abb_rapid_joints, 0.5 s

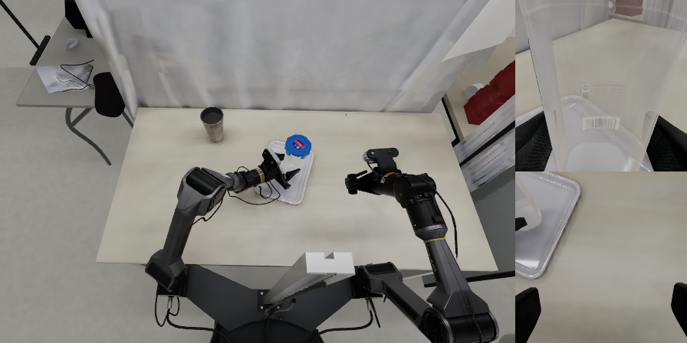R joints 6 59 -55 0 61 0, 250 -269 263, 49 7 -87, 11 -99 -2, 99. L joints -33 131 -63 34 -54 -17, 394 -80 92, 48 -84 -24, -87 -50 2, 65. Camera -89 48 969, 46 0 -89, 1 -100 1
T_ROB_R: MoveAbsJ [6.0,58.9,-55.5,-0.3,60.7,0.2], vmax, fine, tool0;
T_ROB_R: g_MoveTo 98.8;
T_ROB_L: MoveAbsJ [-33.3,130.8,-63.2,34.2,-53.9,-17.3], vmax, fine, tool0;
T_ROB_L: g_MoveTo 65.0;

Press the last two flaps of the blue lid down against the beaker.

T_ROB_R: MoveAbsJ [5.8,58.7,-55.5,-0.2,60.5,0.1], vmax, fine, tool0;
T_ROB_R: g_MoveTo 99.4;
T_ROB_L: MoveAbsJ [-31.3,137.6,-63.2,29.2,-62.0,-11.3], vmax, fine, tool0;
T_ROB_L: g_MoveTo 52.4;
